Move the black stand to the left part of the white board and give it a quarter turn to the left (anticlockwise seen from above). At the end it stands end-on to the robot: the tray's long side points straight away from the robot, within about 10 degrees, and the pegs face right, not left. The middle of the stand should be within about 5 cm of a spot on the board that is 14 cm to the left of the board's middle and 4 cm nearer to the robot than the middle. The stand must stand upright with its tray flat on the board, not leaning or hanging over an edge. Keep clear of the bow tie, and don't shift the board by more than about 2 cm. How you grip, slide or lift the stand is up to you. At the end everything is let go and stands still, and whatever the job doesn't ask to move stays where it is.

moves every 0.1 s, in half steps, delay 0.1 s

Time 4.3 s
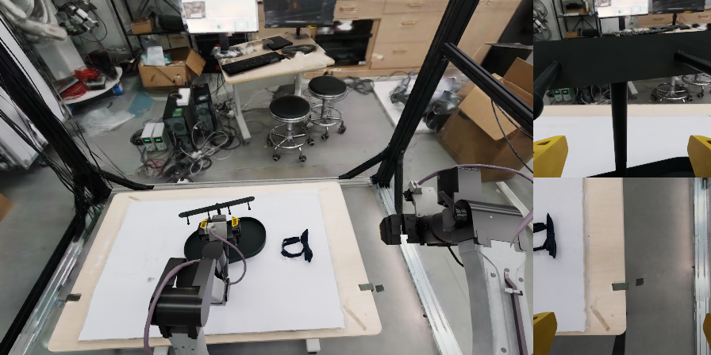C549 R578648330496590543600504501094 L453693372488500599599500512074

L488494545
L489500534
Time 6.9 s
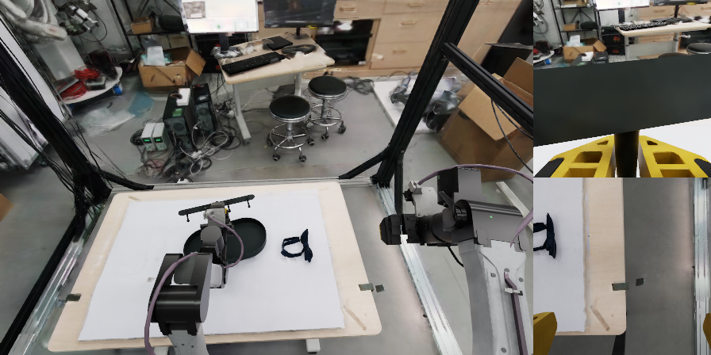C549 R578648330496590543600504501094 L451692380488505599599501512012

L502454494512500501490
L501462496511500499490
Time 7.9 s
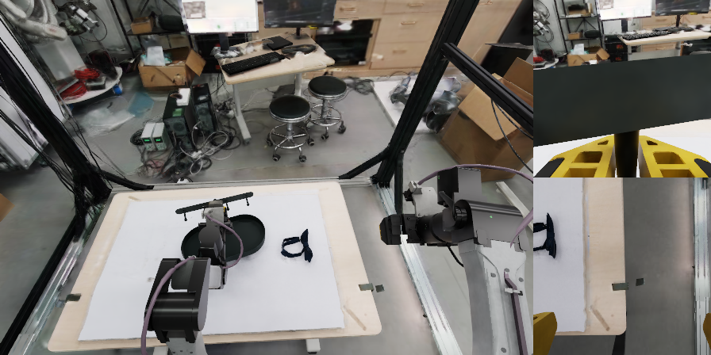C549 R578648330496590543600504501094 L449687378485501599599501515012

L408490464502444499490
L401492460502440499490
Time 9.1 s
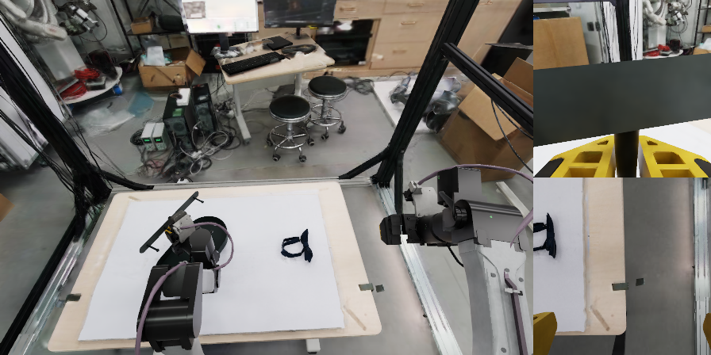C549 R578648330496590543600504501094 L414685358419499559559503581012

L422508443501438498490
L427512448502440499490
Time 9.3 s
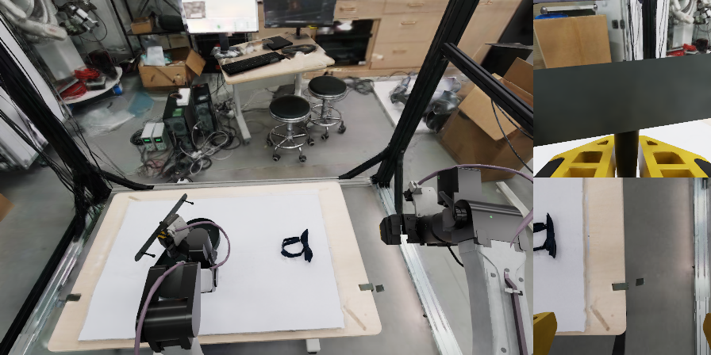C549 R578648330496590543600504501094 L409684353412499547547503588012

L445518463501454498490
L458534472497462497490
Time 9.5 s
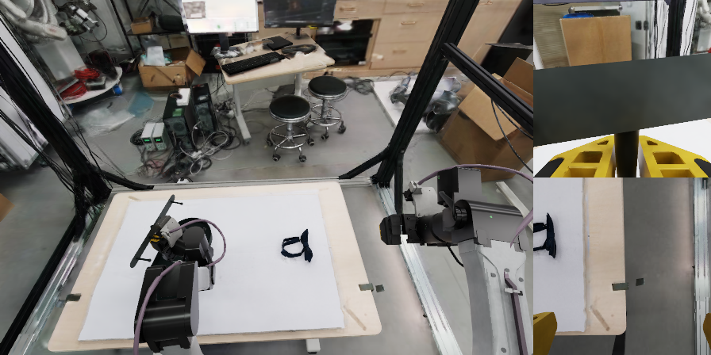C549 R578648330496590543600504501094 L404683349406498535535501594012

L464542478495468497490
L466544481495470497490
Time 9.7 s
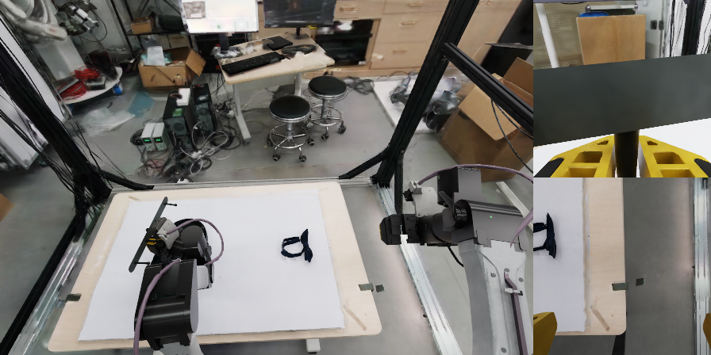C549 R578648330496590543600504501094 L402684347404498527527501596012

L469540484496474499490
L478540490496480499490
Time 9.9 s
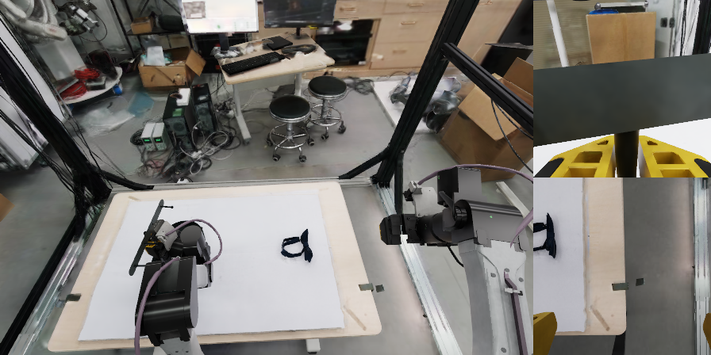C549 R578648330496590543600504501094 L400686345402499522522501598012

L482538497496486499490
L485538500494488498490
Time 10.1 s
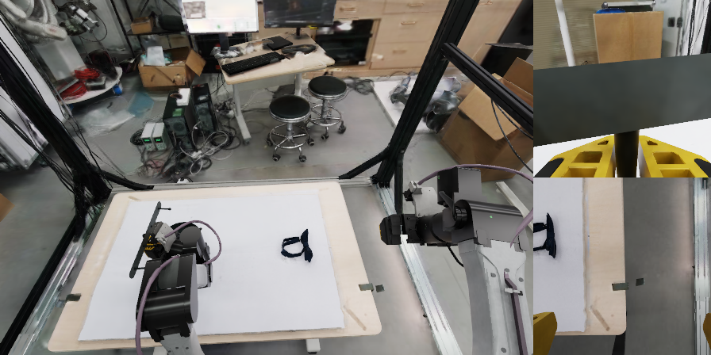C549 R578648330496590543600504501094 L400687344402498519519501598012

L485538500496490499490
L485538500496490499490
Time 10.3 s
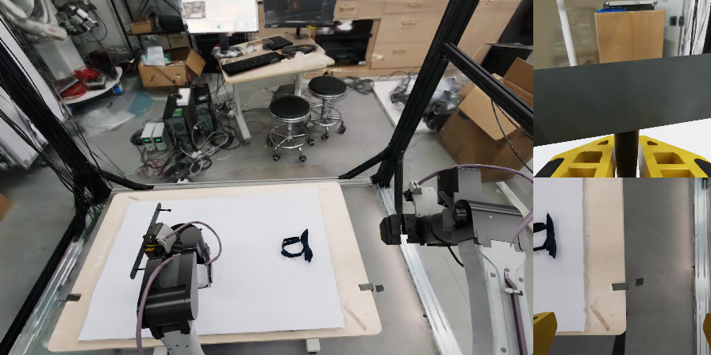C549 R578648330496590543600504501094 L399689344402498518518501598012

L487538501494490498490
L487534501494490498490
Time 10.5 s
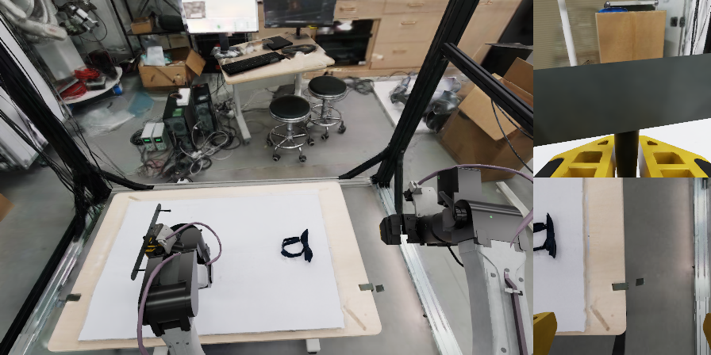C549 R578648330496590543600504501094 L399690344402498518518501598012

L487528501496490499490
L489524501496492499490
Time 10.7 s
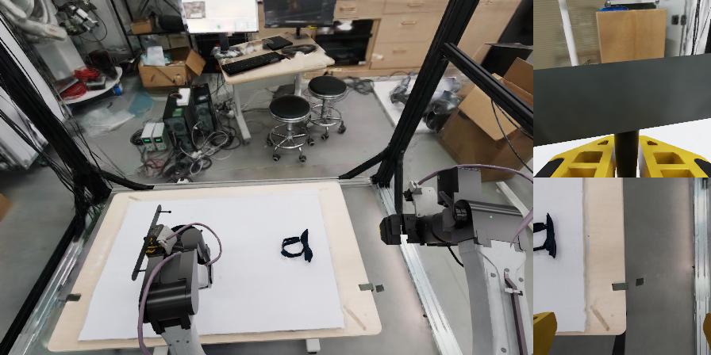C549 R578648330496590543600504501094 L399691344402498517517501598012

L489522501496492499490
L489524501494492498490
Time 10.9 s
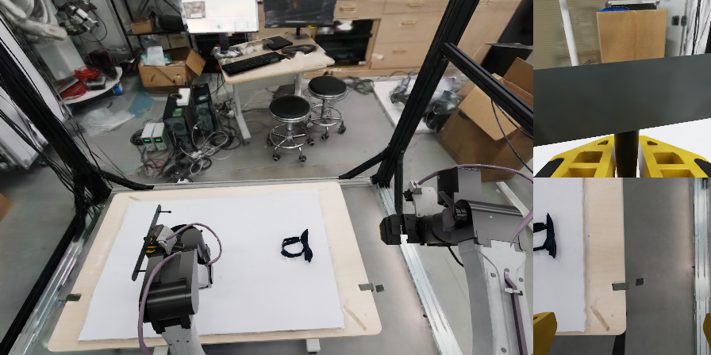C549 R578648330496590543600504501094 L399691344402498517517501598012

L489524501494492498490
L492520500496494499490
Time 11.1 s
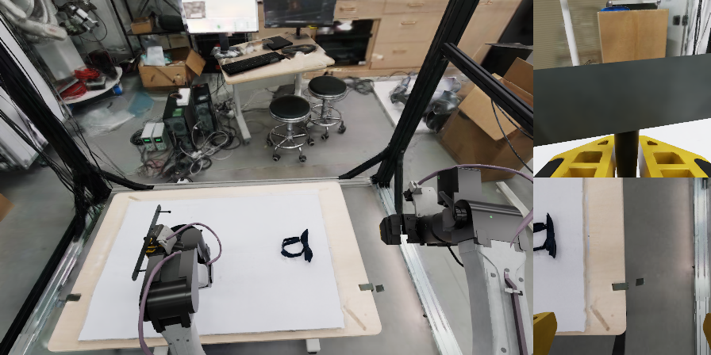C549 R578648330496590543600504501094 L399692344401498516516501599012

L494514498496496499490
L496512499
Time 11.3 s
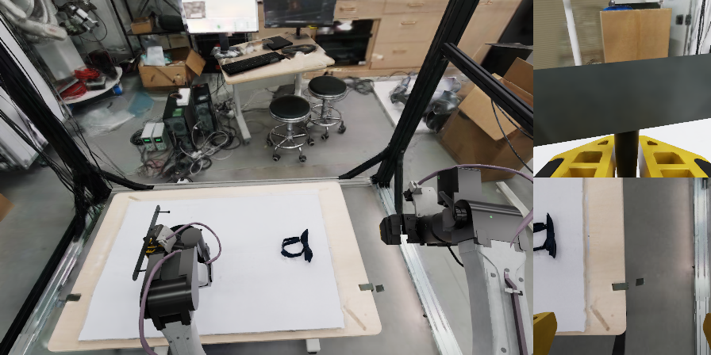C549 R578648330496590543600504501094 L398692344401498515515501599012

L498512499
L499512498
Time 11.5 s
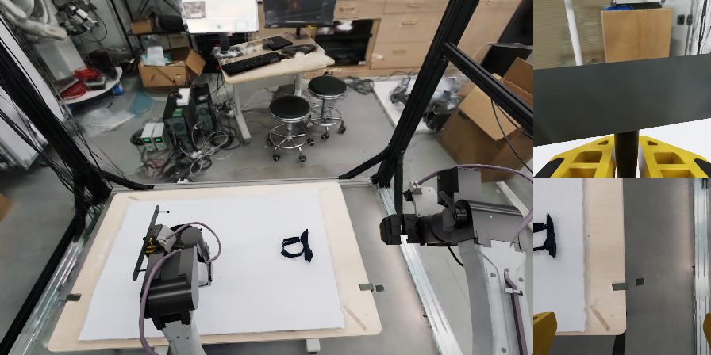C549 R578648330496590543600504501094 L398692344401498514514501599012

L499512498
L499510498
L499510498
L501510498
L501510498
L501510498
L501508498
L501508498
L501508498
L501508498
L501508498
L501508498
L501508498
L501508498
L501508498
L501506498
L501506498498500499540
L501506498498500499540
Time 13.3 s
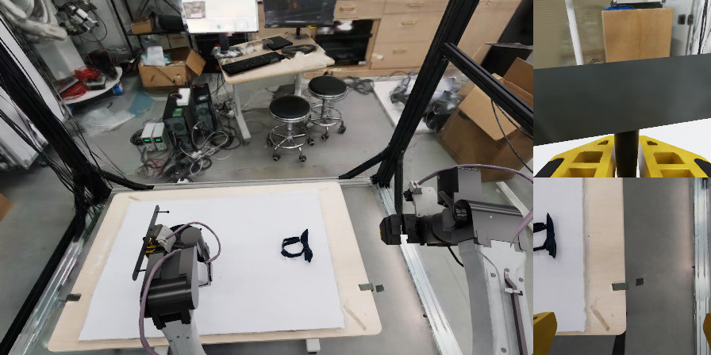C549 R578648330496590543600504501094 L398693344401499514514502599018

L501500498500500500540
L504486501504500501520
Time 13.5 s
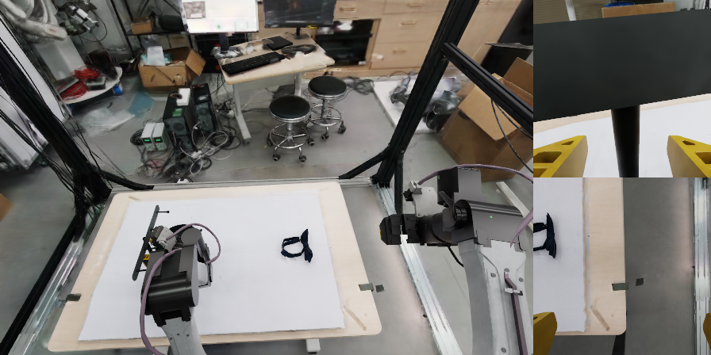C549 R578648330496590543600504501094 L397695344401500513513504599054

L502486501504500501512
L502486499
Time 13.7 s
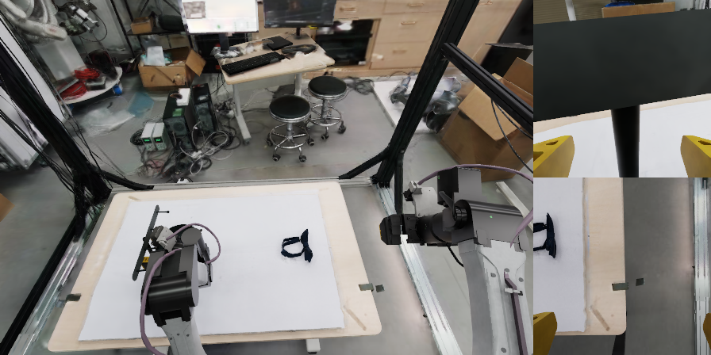C549 R578648330496590543600504501094 L397695344401500513513504599068

L502486499
L502486499
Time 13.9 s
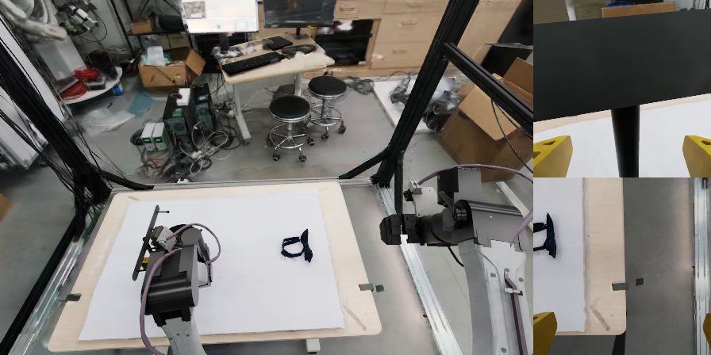C549 R578648330496590543600504501094 L397695344401500513513504599069

L502488499
L532486496502508499524
L562488491503516497524
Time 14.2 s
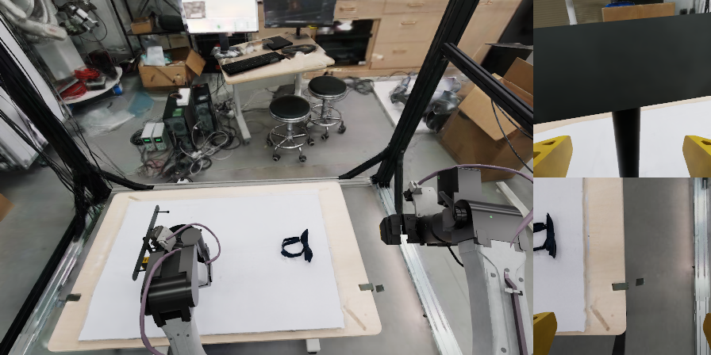C549 R578648330496590543600504501094 L397695343401500514513504599076

L557490496503516497511
L565492498503518495500
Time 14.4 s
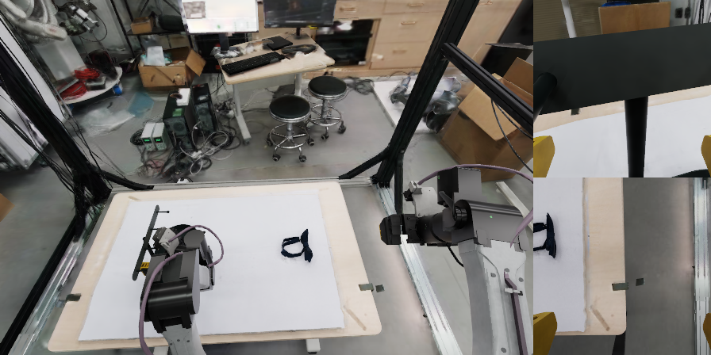C549 R578648330496590543600504501094 L402693342402501517517504598093

L572496494500520494500
L578492493503522495500
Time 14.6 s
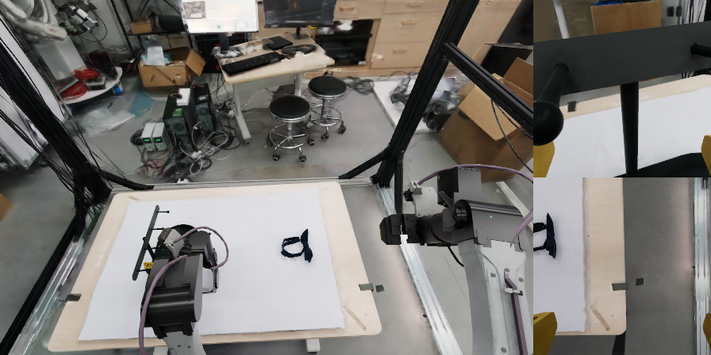C549 R578648330496590543600504501094 L406693341402502522522506597093

L576484495508520494500
L564488494503516495500
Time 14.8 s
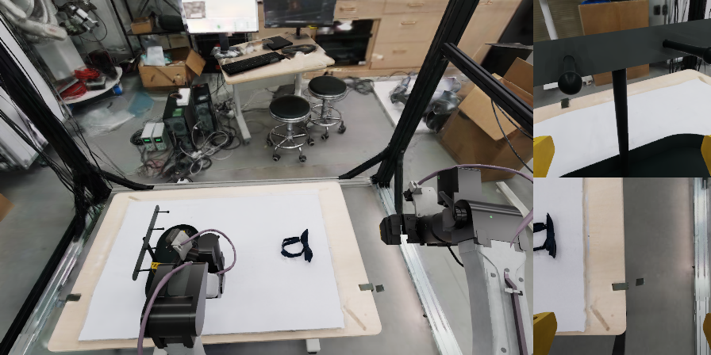C549 R578648330496590543600504501094 L413692341404504529529505596093

L555486494505514495500
L545488495505512495500
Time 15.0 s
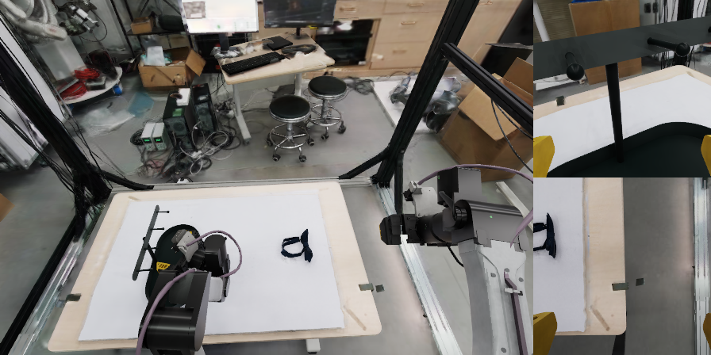C549 R578648330496590543600504501094 L418691340406505533533505594093

L530494495503508497500
L526494496503506497500
